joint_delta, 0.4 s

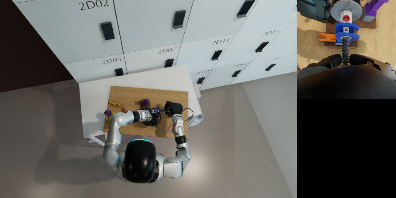R joints -20 -26 17 4 -42 18 18, 352 -121 70, 8 53 -85, 96 19 21, 13, tips -26 74 134, -25 93 125, -55 42 57. L joints -91 14 -113 21 97 -31 27, 330 -7 67, 82 17 -55, -53 -12 -84, 56, tips 31 48 129, 35 116 129, 56 43 50. Camera -14 -21 1181, 36 2 -93, 8 -100 1

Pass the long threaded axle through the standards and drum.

R500516518480481526505487t500500500i500500500 L500500500500500500501456t500500500i500500500
